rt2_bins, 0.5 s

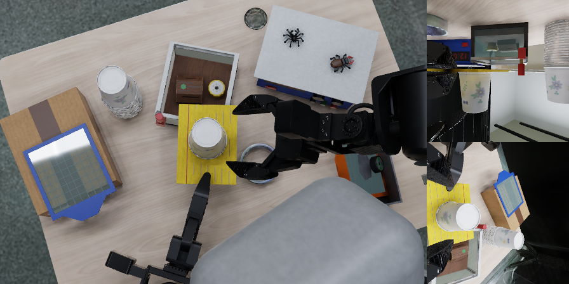R 312 -31 208, 32 69 -64, 91 -42 0, 81. L 267 27 110, 82 -57 1, 0 1 100, 4. Camera 157 50 1233, 15 -5 -99, -31 -95 0

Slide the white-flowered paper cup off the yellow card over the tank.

0 140 144 107 128 128 128 30 128 128 128 128 128 128 255
